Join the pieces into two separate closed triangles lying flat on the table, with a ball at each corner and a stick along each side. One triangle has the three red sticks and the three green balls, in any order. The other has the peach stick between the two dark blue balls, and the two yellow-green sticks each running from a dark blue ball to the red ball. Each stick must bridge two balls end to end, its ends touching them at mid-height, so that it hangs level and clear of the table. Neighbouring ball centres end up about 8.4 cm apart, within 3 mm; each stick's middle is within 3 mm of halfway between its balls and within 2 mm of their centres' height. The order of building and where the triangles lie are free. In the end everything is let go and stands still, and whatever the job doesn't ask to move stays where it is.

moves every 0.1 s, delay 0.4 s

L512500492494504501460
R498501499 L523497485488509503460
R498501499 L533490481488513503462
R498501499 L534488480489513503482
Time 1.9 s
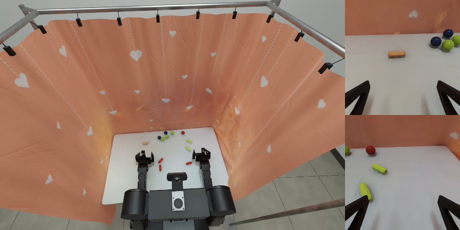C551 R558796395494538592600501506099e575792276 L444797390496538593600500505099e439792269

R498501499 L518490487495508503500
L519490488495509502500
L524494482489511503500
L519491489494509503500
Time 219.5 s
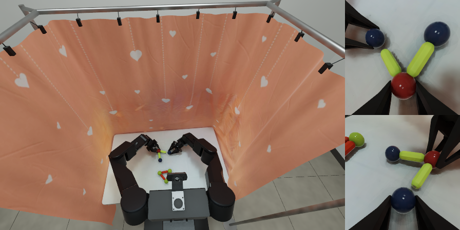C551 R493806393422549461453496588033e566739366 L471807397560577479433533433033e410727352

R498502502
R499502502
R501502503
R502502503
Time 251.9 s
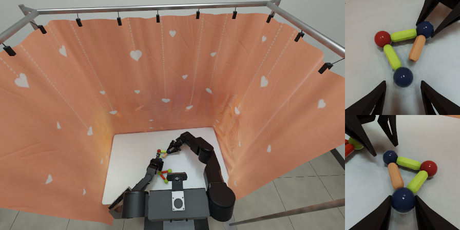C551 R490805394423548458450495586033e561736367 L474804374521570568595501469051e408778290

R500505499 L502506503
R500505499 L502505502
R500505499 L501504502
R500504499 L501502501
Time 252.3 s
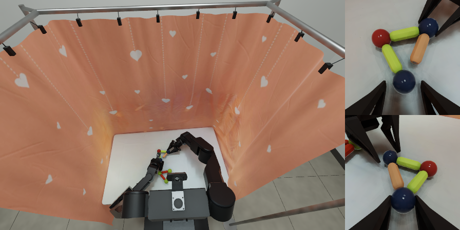C551 R490805394423548458450495586033e560736367 L475808376521571568595501469051e409779291

R500502500
hold
hold
hold
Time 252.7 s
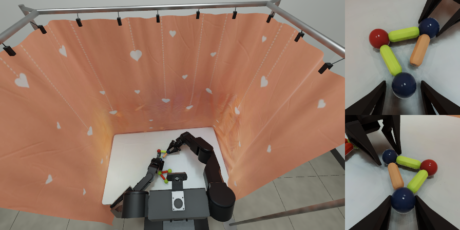C551 R490805394423548458450495586033e560736367 L475809377521571567595501469051e409779292

hold
L501501500500500499475
L501501500500500499475
L500501500500500500486
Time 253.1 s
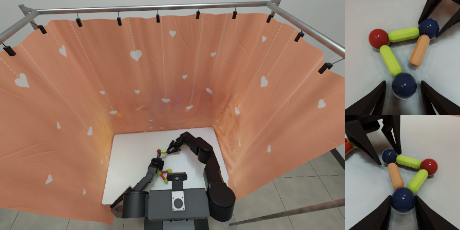C551 R490805394423548458450495586033e559736367 L475809377521571567595501469051e409779292

L499501500500500500494
L499500500500500500494
L499501500500500500494
L500499499
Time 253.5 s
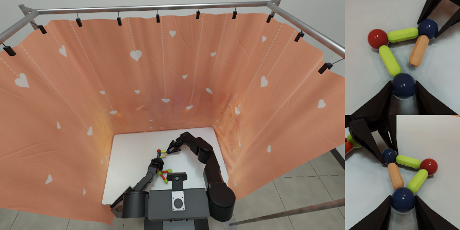C551 R490806394423549458450495586033e559736367 L475809377522571567595500469034e410779292

L500498499
L501496499
L502494498
L503495498
L502496498
L502496499
L502496499
L502497499
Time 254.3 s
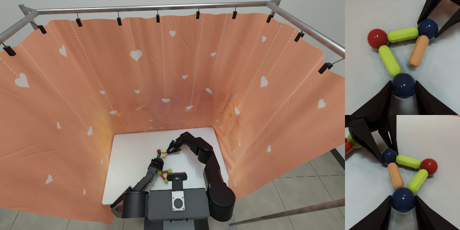C551 R490806394423549458450495586033e559736367 L475809377522571567595500469034e410779292

L502496499
L502496499
L502497499
L501498499
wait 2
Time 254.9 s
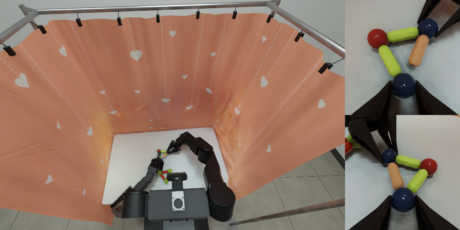C551 R490806394423549458450495586033e559736367 L475809377521571567595500469034e410779292

hold
hold
hold
L500499500
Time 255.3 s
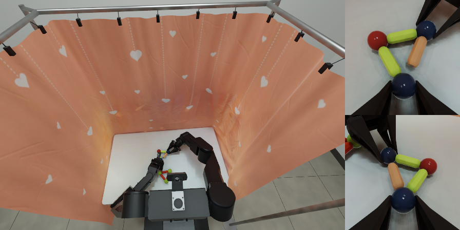C551 R490806394423549458450495586033e559736367 L476808377522571567595500469034e410779292

L499498500
L500498501
L500499502
L501500502
L501499503
L501499503
L501499503
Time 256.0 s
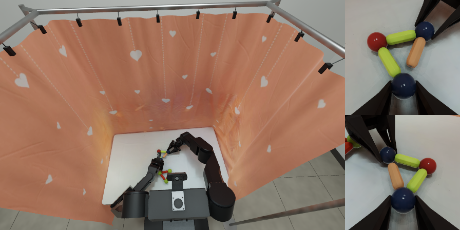C551 R490806394423549458450495586033e559736367 L476808377522571567595500469034e410779292

L500499503
L500499503
L500499503
L500500502
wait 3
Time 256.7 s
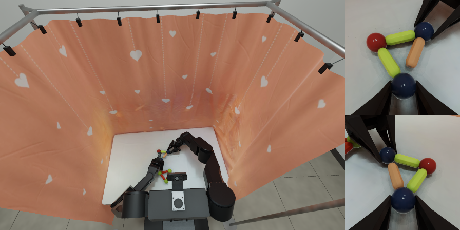C551 R490806394423549458450495586033e559736367 L476808377522571567595500469034e410779292

L499501501
L499502501
L500502501
L500502502
L500502502
L500503502
L500503501
L500503501
L500503501
L499503501
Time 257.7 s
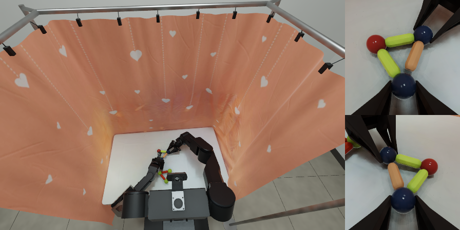C551 R490806394423549458450495586033e559736367 L477807378522570568595500469034e410779293

L499503501
L499503500
L500502500
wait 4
L499500499
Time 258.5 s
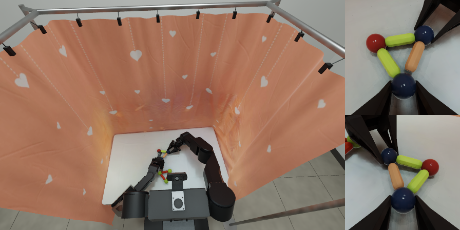C551 R490806394423549458450495586033e559736367 L477808378522570567595500469034e411780293

L498500498
L496500497
L495501496
L494501495
L494500494
L495501494
L496502494
L496503494
L496504494
L496503496
L496502498
L497502499
L497502499
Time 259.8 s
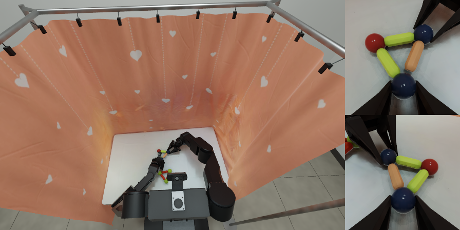C551 R490806394423549458450495586033e559736367 L477808378522570568595499469034e411780293

L498501500
L499500501
hold
L497500500
L496501501
L497500501
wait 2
L498501499
L497500498
L497501497
L496500497
L495500496
L493501495
L494502495
L495501495
L496501497
L496501498
L496501498
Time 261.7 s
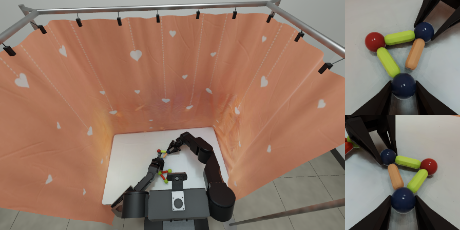C551 R490806394423549458450495586033e559736367 L477809377522571567595500469034e410779292

L497501499
L497501500
L498501500
L499500501
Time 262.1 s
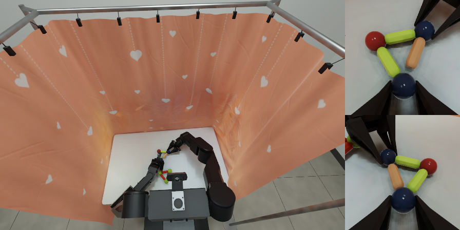C551 R490806394423549458450495586033e559736367 L476809377523571567595499469034e410779292

L500500501
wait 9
L500499501
L501499502
L501499502
L501499503
L501499503
L501499504
L501499504
L501498503
L502498502
L502498502
L502498502
L502499502
L502499501
L502499500
L502499500
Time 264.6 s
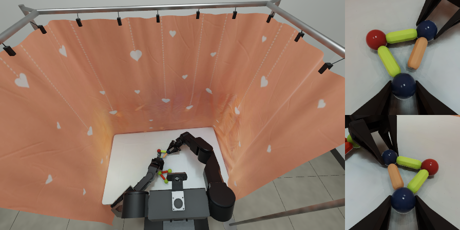C551 R490806394423549458450495586033e559736367 L476809378522571567595500469034e410779292

hold
hold
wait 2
L499499498
L497499497
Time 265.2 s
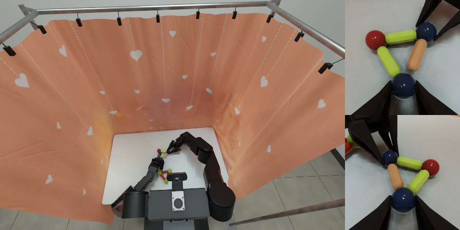C551 R490806394423549458450495586033e559736367 L476809378522571567595500469034e410779293

L496500496
L494501494
L495501495
L497500495
L498500495
L498499494
L499500495
L499500495
L500500496
L499500497
L499500497
L499501498
L499501498
L499501498
L499500498
L499500498
L499501498
L499501498
L499500498
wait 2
L499500497
L498500496
L497501495
L496502494
L496502496
L495501498
L496501498
L497501498
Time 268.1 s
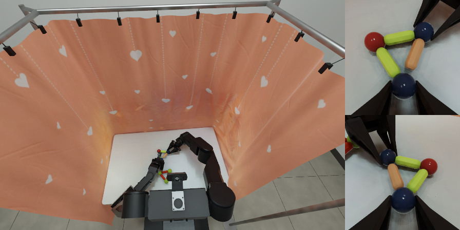C551 R490806394423549458450495586033e559736367 L477809377523570567595499469034e410780292

L497501499
L498501499
L498501500
L499500501
L500500501
L501500502
L500500502
L499501502
L499501502
L499501502
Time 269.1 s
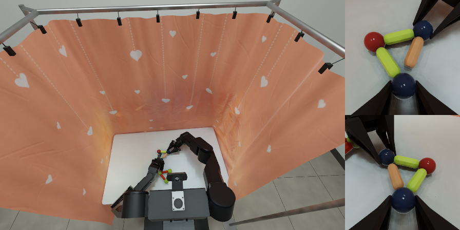C551 R490806394423549458450495586033e559736367 L477809377523571567595499469034e410780292

L498500502
L499500502
hold
L499499502
L498499503
L499499503
L500500502
hold
L499502501
L499502501
L499502501
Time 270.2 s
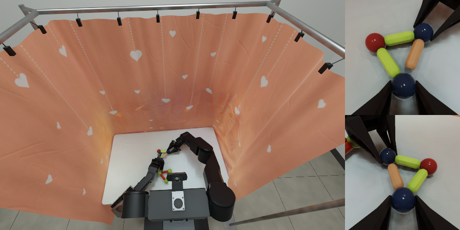C551 R490806394423549458450495586033e559736367 L477808377523570568595500469034e410779292

hold
hold
hold
hold
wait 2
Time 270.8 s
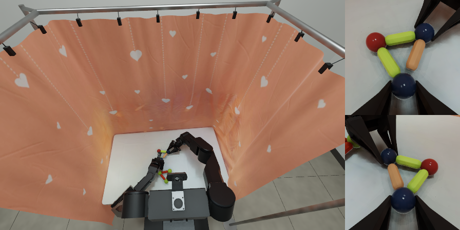C551 R490806394423549458450495586033e559736367 L477808378522570567595500469034e410779292

hold
L500500499
L501499499
L501499499
L501499500
L501499501
hold
L501500502
L501500501
hold
hold
hold
hold
L502500500
L502500500
L502500500
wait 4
L499500499
L498500498
L498500497
L497501496
L496501494
L495501494
L496501494
L497501494
L497502494
L498503494
L498503495
L499502496
L500501498
L500501498
L500501499
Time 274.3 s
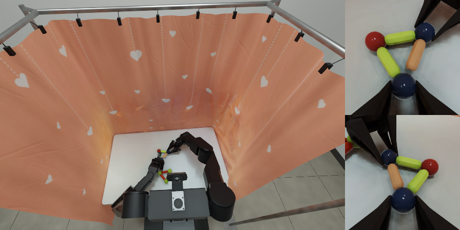C551 R490806394423549458450495586033e559736367 L477809378522570567595500469034e411780292

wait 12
L501500501
hold
L501500502
hold
hold
hold
hold
hold
hold
hold
hold
hold
hold
hold
L501500500
hold
hold
L502500500
L503500501
L503500501
L502500501
hold
hold
L502499500
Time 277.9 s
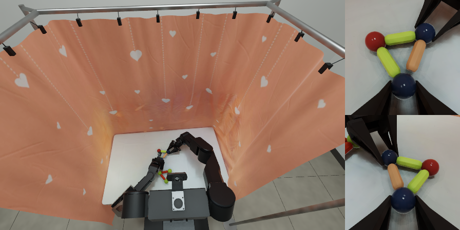C551 R490806394423549458450495586033e559736367 L477809378522571567595500469034e411780293

L502500500
L502500500
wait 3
L502499501
L502499502
L503499502
L502499503
L501499502
hold
hold
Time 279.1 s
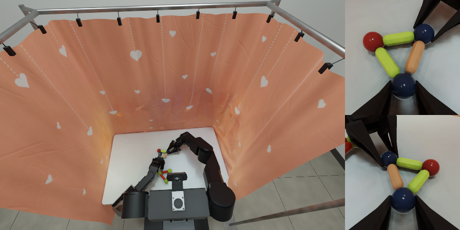C551 R490806394423549458450495586033e559736367 L478809379522571567595500469034e412780294

hold
R500500500500500500521
R500500500500500500521
R501500500500500500516
hold
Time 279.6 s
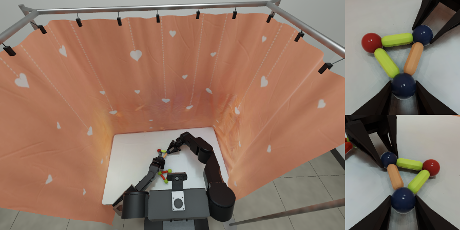C551 R490806394423549458450495586033e559736367 L478809379522571567595500469034e412780294

hold
hold
hold
R503497501 L500502499
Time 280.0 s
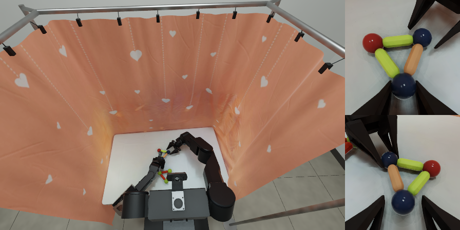C551 R490806394423549458450495586052e559736367 L478808379522571567595500469034e412780294

R505493503 L500503499
R511485505 L500503499500500500521
R518479510 L500502499500500500521
R524471515 L499499495499500500515
R524468515 L498495492
R514477509 L498494493
R511482506 L498485491
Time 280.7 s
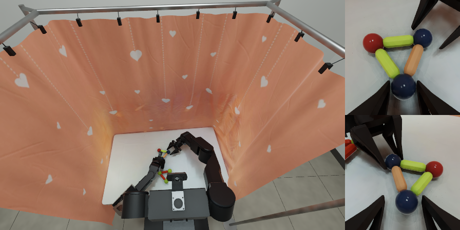C551 R492804394424549457449497586052e561735368 L478809380522570568595500469045e412780294

R512483504 L497478489
R510486504 L496472488
R508491506 L491474490
R502497501 L487479493
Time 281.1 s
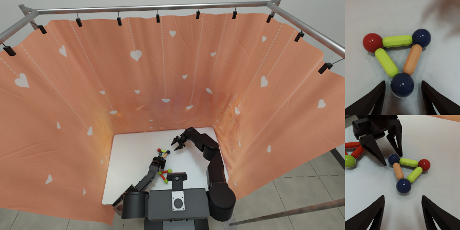C551 R500795399424550458450496586052e568729369 L478808379522571567595499469053e412780294

R499498500 L489483494
R499498500 L492488495
L491490496
R499498500e498493502 L489491496
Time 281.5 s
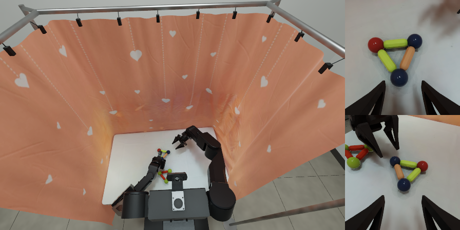C551 R503791400423549458450496586052e571727369 L478800376523571566595498469053e411779294

R499498500e498493502 L488491495
R504502501501499497500 L490492495
L491492494
L490493494
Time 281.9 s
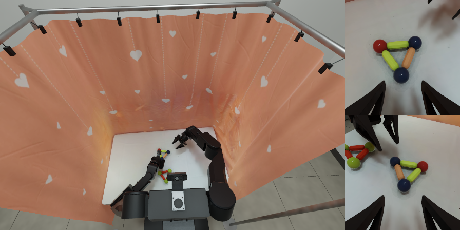C551 R502791400423548458450496586052e571727369 L477796375523571567595498469053e409778294

L491495495
L494498495
L496499495
L496499495
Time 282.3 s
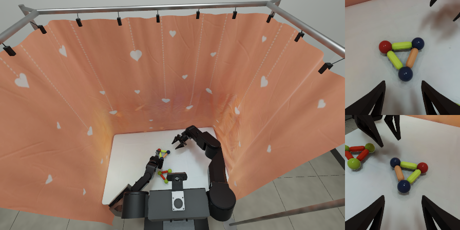C551 R502790400424549457449495586052e570726370 L475793374523570567595499469053e407777293

L496499495
L496499495
L496500496
L498501497
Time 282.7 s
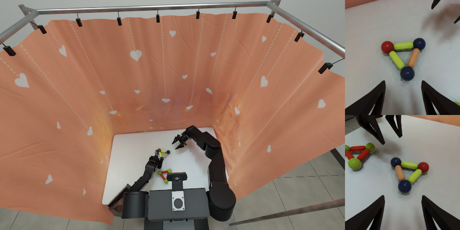C551 R502791399424549457449496586052e570726370 L474793374523570568595499469053e406777293

hold
hold
hold
hold
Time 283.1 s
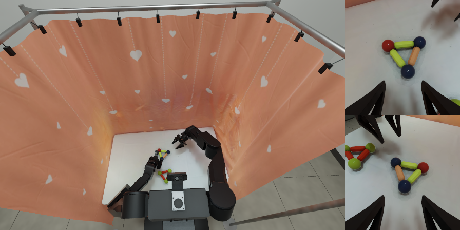C551 R502791399424549457449496586052e570726370 L473792373523570567595499469053e405776292

hold
hold
hold
hold
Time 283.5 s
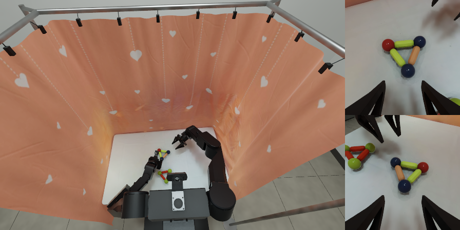C551 R502791400424549457449496586052e570726370 L473792373523570567595499469053e405776292

hold
hold
hold
hold
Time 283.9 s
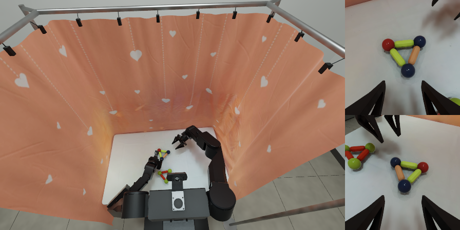C551 R502791400424549457449496586052e570726370 L473793373523571567595499469053e405776292

hold
hold
hold
hold
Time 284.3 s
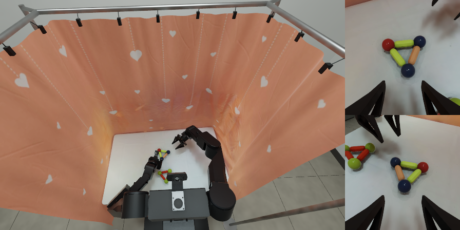C551 R502791400424549457449496586052e570726370 L473793373523571567595499469053e405776292

done
